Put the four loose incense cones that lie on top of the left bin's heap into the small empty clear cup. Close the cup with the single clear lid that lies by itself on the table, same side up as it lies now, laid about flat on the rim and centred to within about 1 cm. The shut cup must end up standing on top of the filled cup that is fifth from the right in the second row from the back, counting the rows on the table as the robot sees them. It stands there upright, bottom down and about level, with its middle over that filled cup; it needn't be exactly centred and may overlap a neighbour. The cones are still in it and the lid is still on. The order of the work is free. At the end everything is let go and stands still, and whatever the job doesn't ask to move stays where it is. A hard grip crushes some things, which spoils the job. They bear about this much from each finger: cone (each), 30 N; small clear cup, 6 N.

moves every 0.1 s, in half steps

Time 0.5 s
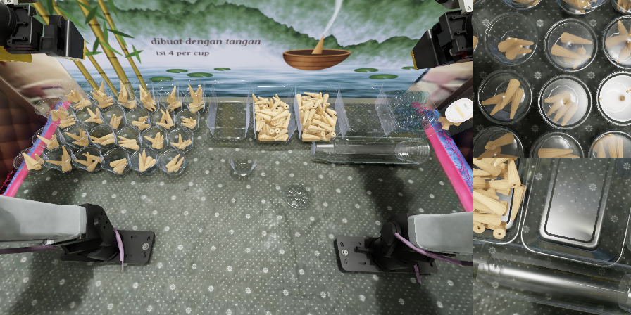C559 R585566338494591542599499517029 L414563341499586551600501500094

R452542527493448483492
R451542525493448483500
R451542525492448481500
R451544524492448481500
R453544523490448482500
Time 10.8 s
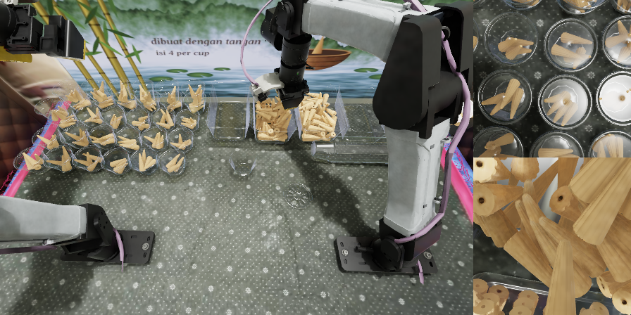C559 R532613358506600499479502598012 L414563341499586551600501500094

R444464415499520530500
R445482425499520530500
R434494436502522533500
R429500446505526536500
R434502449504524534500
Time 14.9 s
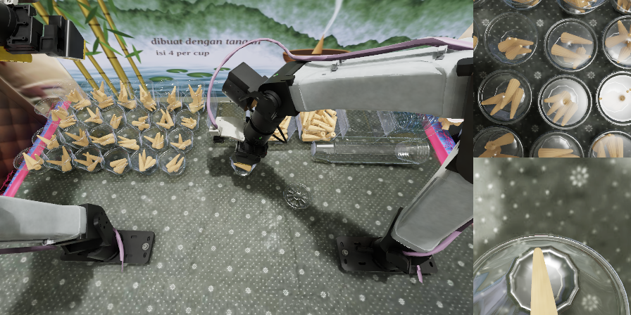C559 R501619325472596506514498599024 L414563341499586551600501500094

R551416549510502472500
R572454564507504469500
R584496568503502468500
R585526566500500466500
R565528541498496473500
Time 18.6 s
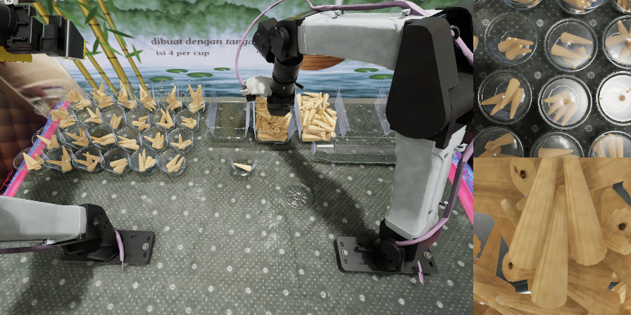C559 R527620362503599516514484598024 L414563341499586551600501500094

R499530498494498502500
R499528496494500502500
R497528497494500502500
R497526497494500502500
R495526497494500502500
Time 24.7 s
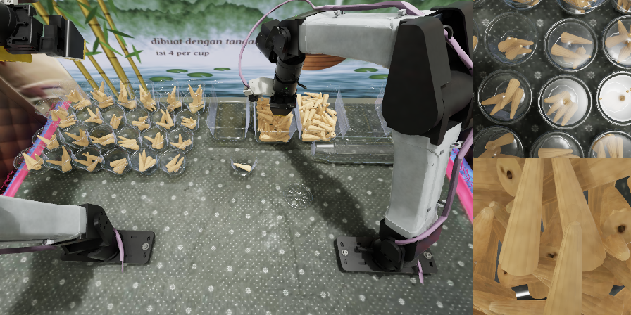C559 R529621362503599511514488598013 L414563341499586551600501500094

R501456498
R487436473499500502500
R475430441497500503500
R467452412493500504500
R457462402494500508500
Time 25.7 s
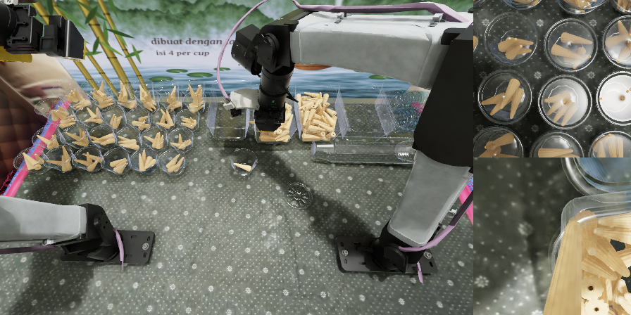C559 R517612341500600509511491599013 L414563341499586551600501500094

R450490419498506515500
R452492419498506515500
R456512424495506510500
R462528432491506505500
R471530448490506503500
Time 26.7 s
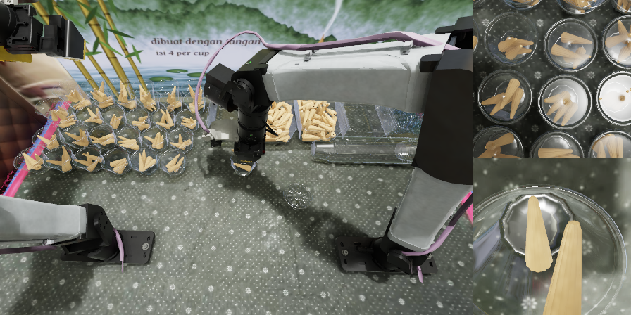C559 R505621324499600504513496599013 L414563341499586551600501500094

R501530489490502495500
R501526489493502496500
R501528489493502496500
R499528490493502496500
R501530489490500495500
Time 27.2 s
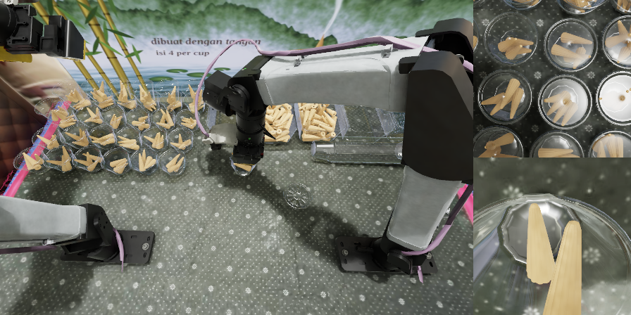C559 R506624324502600502513498599013 L414563341499586551600501500094

R501526489490500495500
R501518489493500496500
R500510492
R501510489
R501508489
R501508491
R501508491
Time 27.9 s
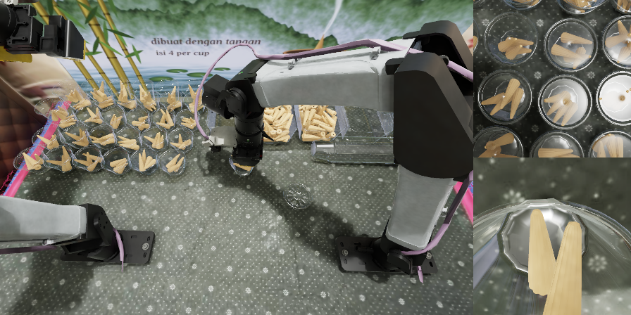C559 R505626323503600501513499599013 L414563341499586551600501500094

R503508491
R503508491
R506508492
R506506492
R506506494
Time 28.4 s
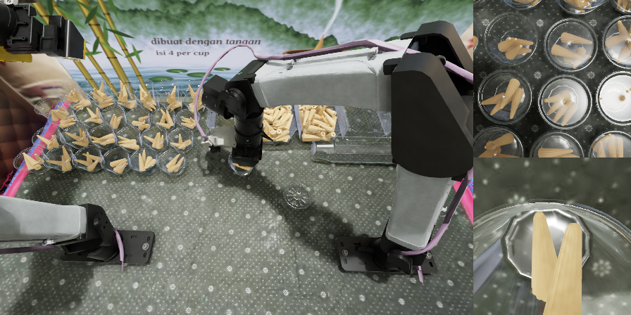C559 R505626323502600499513500599013 L414563341499586551600501500094

R506504494
R506504494
R507504496
R507504496
R507504496
R505504496
R505504496
R505502496
R497494503
R495494506
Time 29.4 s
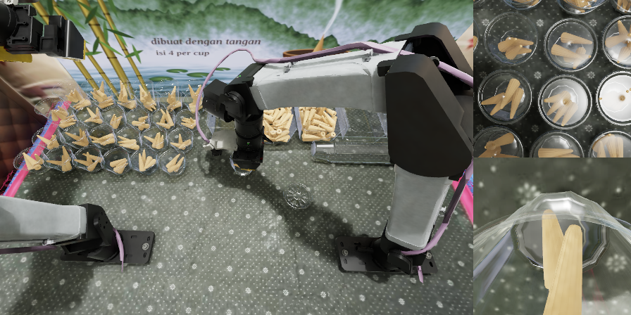C559 R506628322505600497513502599013 L414563341499586551600501500094

R495494506
R494488506503500503514
R494482506503500503506
R492460507506502506500
R490436509509504508500
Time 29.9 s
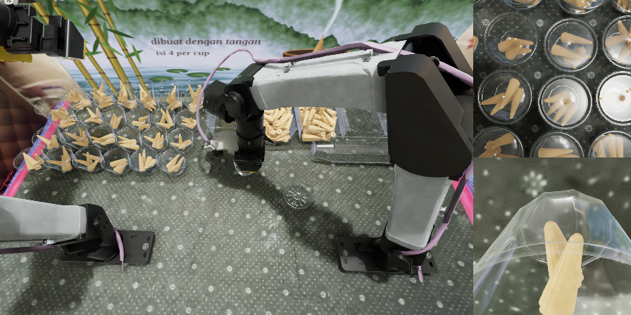C559 R507627321507600496513503599020 L414563341499586551600501500094

R493400525515508514500
R498368540520510519500
R512384565523510520500
R523416583520510519500
R535456592517510514500
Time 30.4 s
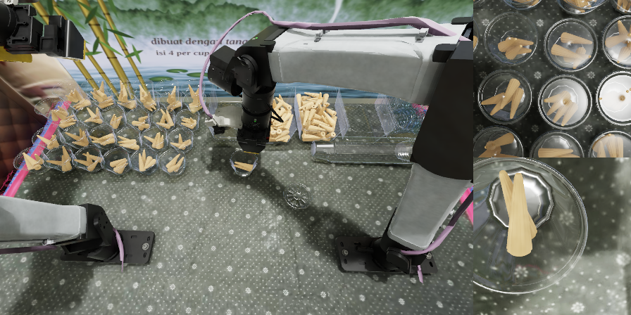C559 R508614326500600501518499598020 L414563341499586551600501500094

R534476596516506512500
R524478599519502513500
R517480604521500514500
R515484610524500516500
R516490612523500514500
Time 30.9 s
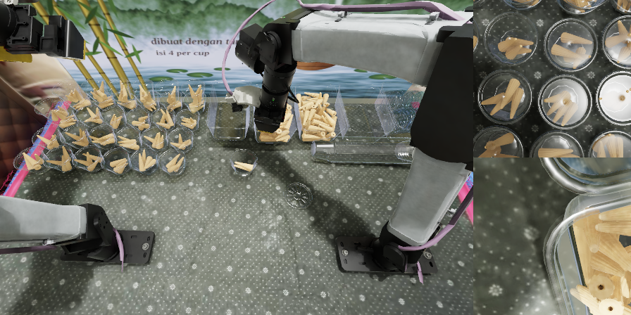C559 R517613341497600505525496597020 L414563341499586551600501500094

R515490609523500514500
R504486587521498513500
R497494572516498510500
R493502565513498509500
R494508561511498507500
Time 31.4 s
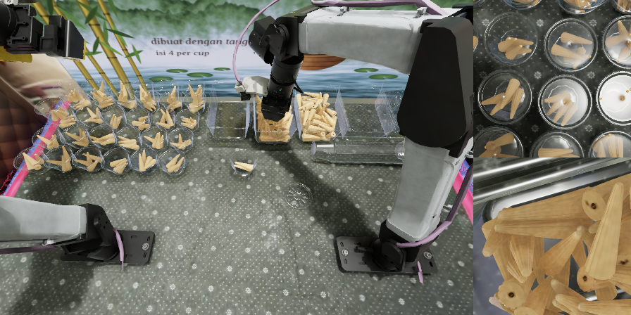C559 R522616353496600509527493596020 L414563341499586551600501500094

R494508554511498507500
R494504548509500508500
R490498543509498508500
R486498538509498508500
R485500534508498506500
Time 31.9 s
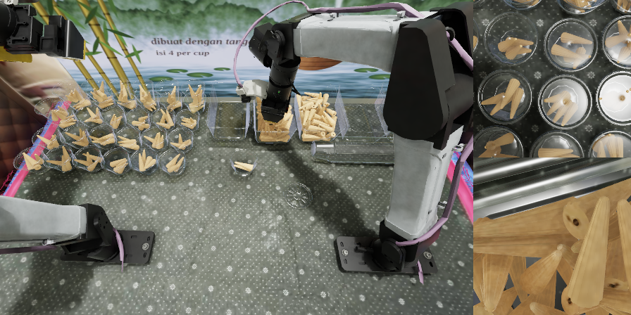C559 R523621356497600507526494596020 L414563341499586551600501500094

R487500533508500506500
R487500533508500506500
R489496531508500506500
R487490531511500507500
R489486531511500507500
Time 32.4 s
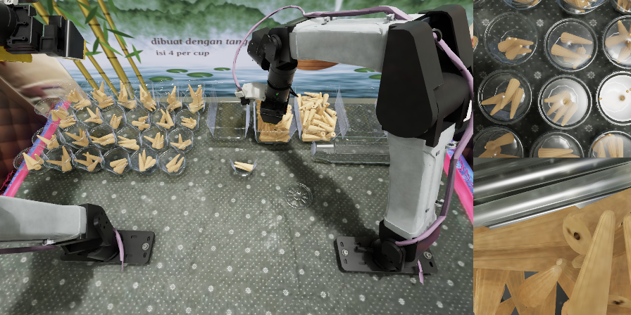C559 R522624357498600505526496596020 L414563341499586551600501500094

R489486531511500507500
R488486529511500507500
R488486529511500507500
R491488526509500508500
R495490518506500505500
R499496509
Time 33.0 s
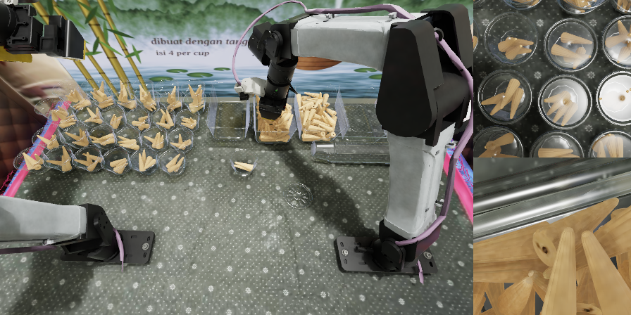C559 R521622360495599509527493596020 L414563341499586551600501500094

hold
hold
hold
R500500500504500511500
R502500499510502524500
R506498498513504536500
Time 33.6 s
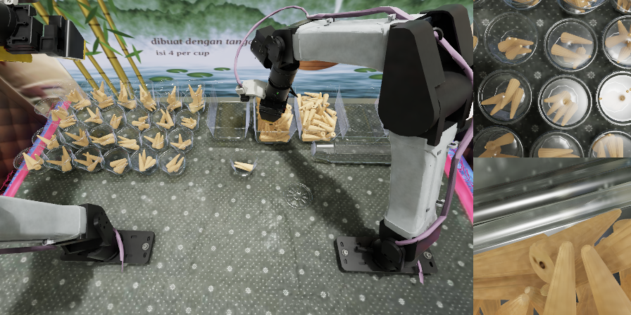C559 R521625360492599509527494596020 L414563341499586551600501500094

R503480503519504542500
R491464511525504547500
R483466514525502549500
R481474514520500538500
R484480515515500527500
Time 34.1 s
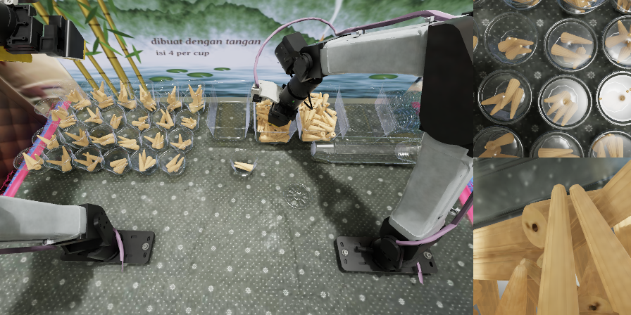C559 R524626359470594516533494594019 L414563341499586551600501500094

R485484513512500517500
R489486505508500512500
R496488501504500507500
R498486501504500505500
R500486500
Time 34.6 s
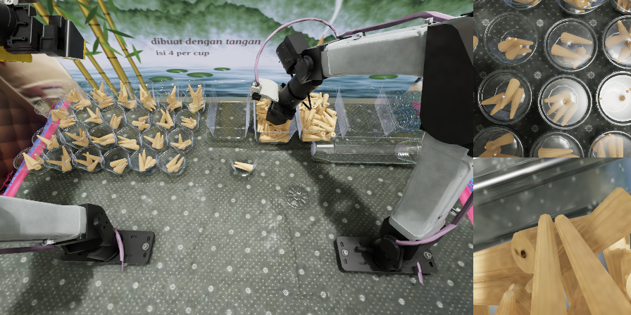C559 R523626360465592518532494594019 L414563341499586551600501500094

R500486500
R500486500
R500486500
R501488498
R499488498
R500492500
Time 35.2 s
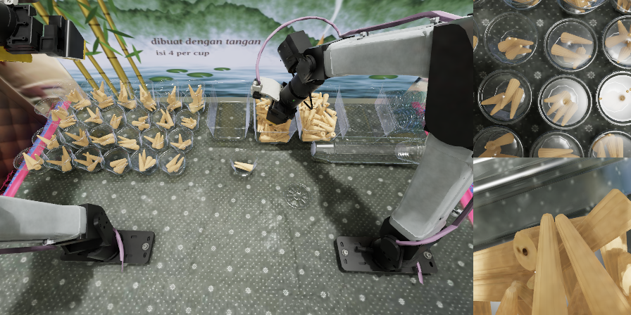C559 R523625360464591519533493594019 L414563341499586551600501500094

hold
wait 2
R499506498
R496512495
R498512494
R498516494
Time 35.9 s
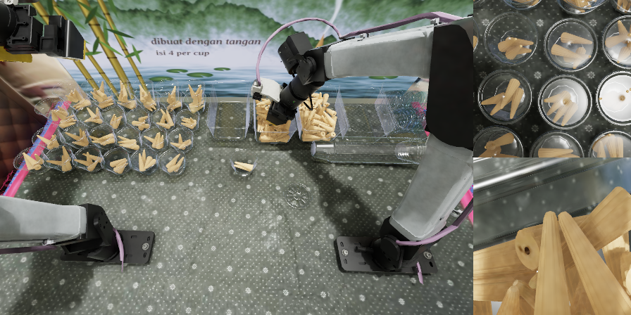C559 R523625360464591519532493594019 L414563341499586551600501500094

R498516499
R496516499
R496514501
R498512499
R499512498
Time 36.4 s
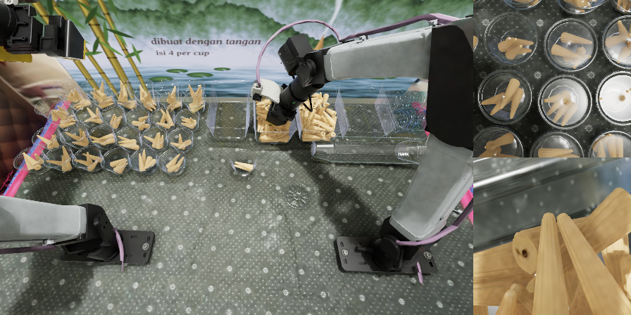C559 R523626360463591521533492594019 L414563341499586551600501500094

R499512496
R499512496
R499512496
R499512498
R501512498
R501510498
R502510499
R502510499
R502508499
R502508499
R503506497
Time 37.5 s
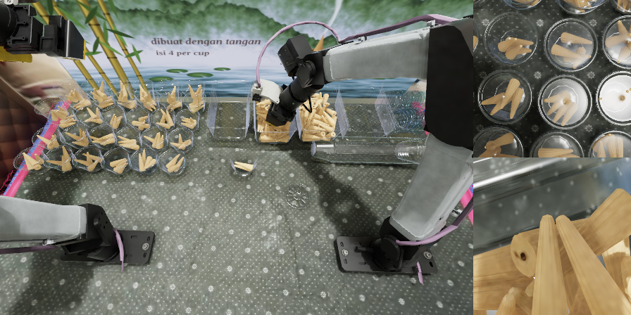C559 R522627360463591521533492594019 L414563341499586551600501500094

R503506497
R503506497
R503506497
R501506498
R501506498
R503506497
R503506497
R503504497
R503504497
R503506495
R501506491
R501508491
R501510491
R501510491
R501510491
R501510491
R501510491
R501510491
R501510491
R501510491
R501508491
R501508491
R501508491
R500508492
R500510492
R501508491
R500498492
R496488495
R498490494
R496490495
R497496497
R497502497
R497504497
R497508497
R498508494
R498508494
R498508494
R498508494
R498508494
R498508494
R498508494
R498508494
R498508494
R498508494
R498508494
R498508494
R498508494
R498498494
R498488494
R498484494
R498478494
R498478494
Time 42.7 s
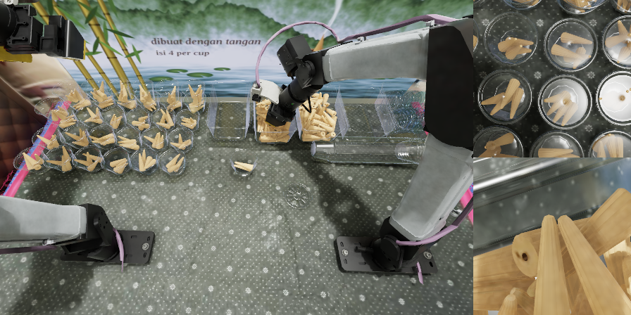C559 R522627360464591521533492594019 L414563341499586551600501500094

R497478497
R498478499
R498478499
R498478499
R498478499
R496478501
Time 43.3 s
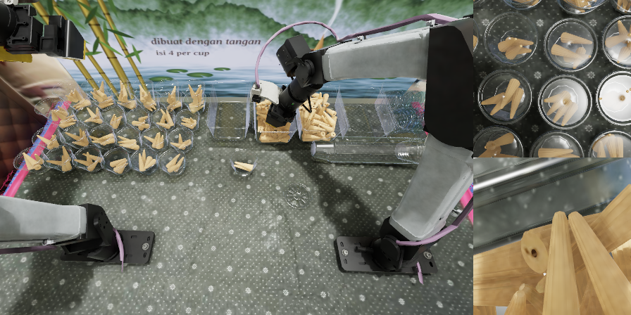C559 R523627359465592519533493594019 L414563341499586551600501500094

R497480505
R495480506506500505500
R494482508506500505500
R494482508506500505500
R496482507506500505500
R495484506506500505500
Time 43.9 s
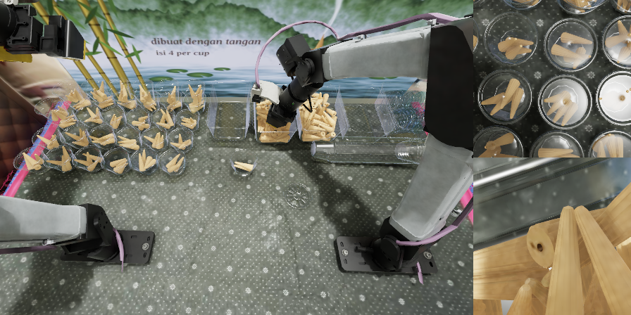C559 R523627358466592518533494594019 L414563341499586551600501500094

R496484507506500505500
R496488507505500503500
R495494506
R495498506
R495498506
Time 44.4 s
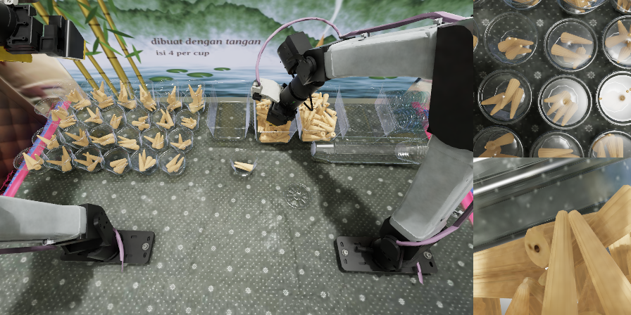C559 R523625359465592519533493594019 L414563341499586551600501500094

R495498506
R497500503
hold
hold
hold
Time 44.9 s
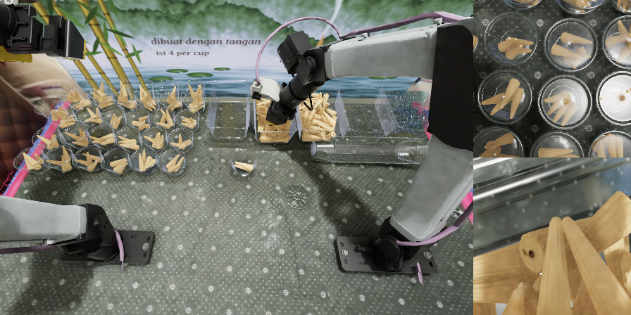C559 R522624359464591520533492594019 L414563341499586551600501500094

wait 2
R500508500
R498512501
R500518500
R499522498
R501530496
R502530493
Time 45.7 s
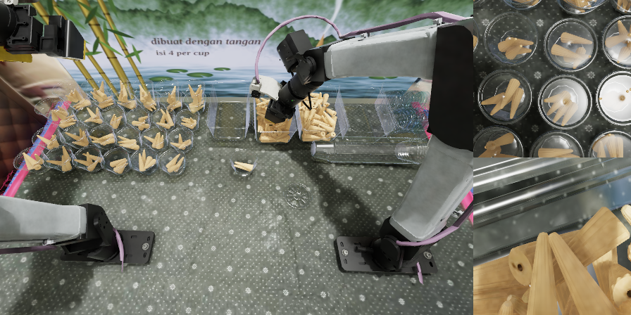C559 R521624361463590523533490594019 L414563341499586551600501500094

R505532490493500498500
R507534488493500496500
R506534486493500496500
R508534485491500497500
R508534485491500497500
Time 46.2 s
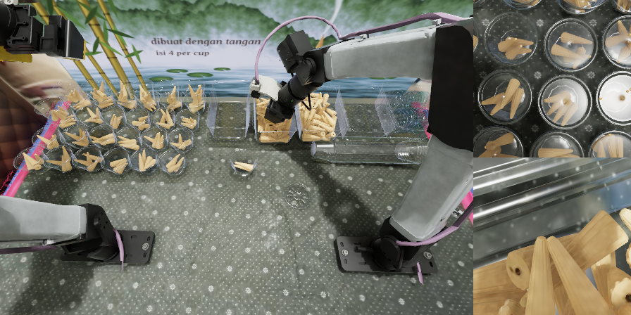C559 R521625361463590523533490594019 L414563341499586551600501500094

R507530488493500496500
R505522490495500497500
R503510495
R503508497
R503508497
R503508497
R503508497
R503508497
R503508497
R503508497
R503508495
R503508497
R503508497
R503508497498500499495
R503508497498500499495
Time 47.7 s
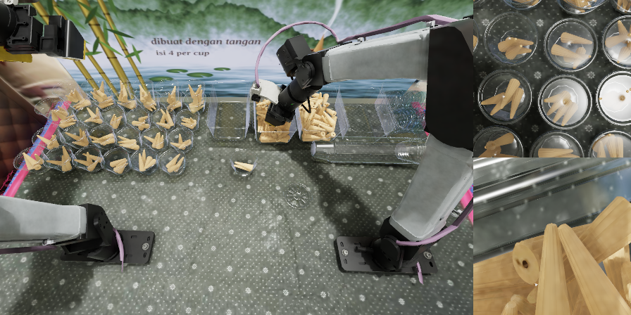C559 R522627360463591522533491594016 L414563341499586551600501500094

R503508495498500499492
R503508495498500499493
R503508495498500499495
R503508495
R503506495
R501498498498500499506
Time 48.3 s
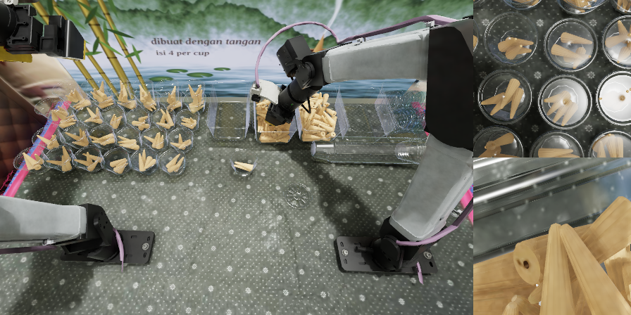C559 R522627360463590522533491594013 L414563341499586551600501500094

R501490498
R501474498
R499460498
R500460500
R499464502
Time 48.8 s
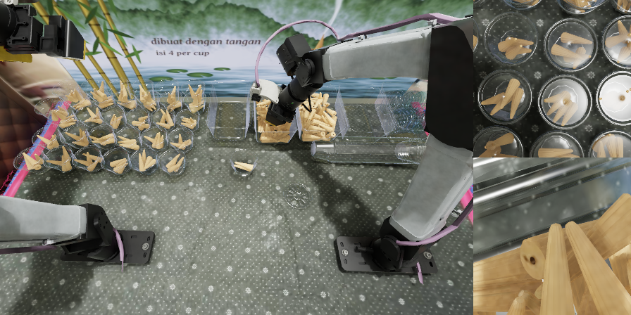C559 R522626359464591519533493594013 L414563341499586551600501500094

R497468505
R498468507
R498468507
R498468507
R496472507
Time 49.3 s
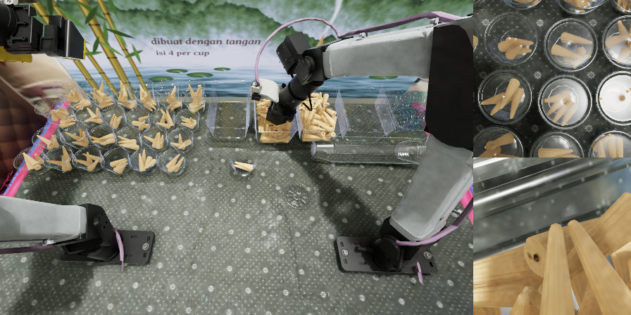C559 R522625359465592518533494594013 L414563341499586551600501500094

R496476507
R496478507
R498482507
R498484507
R498488507
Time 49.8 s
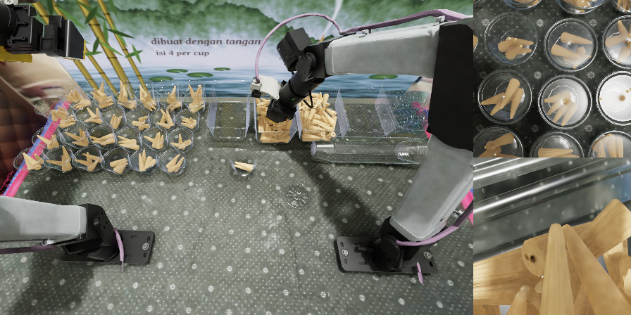C559 R522623359464591519533493594013 L414563341499586551600501500094

R497494505
R499498504
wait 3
R499474502
R501450502
R492422481
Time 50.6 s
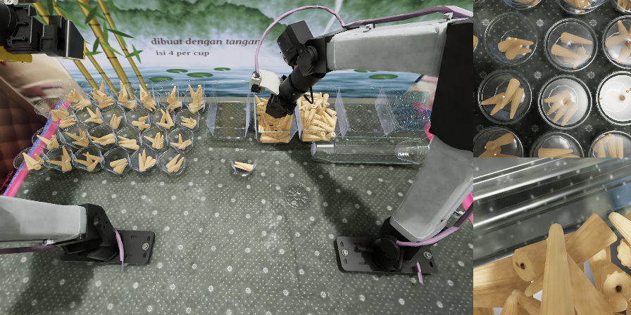C559 R521620361463591521533492594013 L414563341499586551600501500094

R489406457498498501500
R481438426494494500500
R476478409491494499500
R477514405487494498500
R480536401486496496500
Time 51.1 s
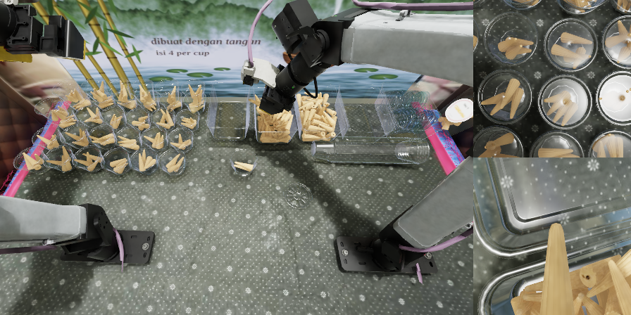C559 R515605348459589521528490595013 L414563341499586551600501500094

R478534408489496497500
R476524415493498498500
R471516421496498501500
R472516423497498503500
R474520422496498501500
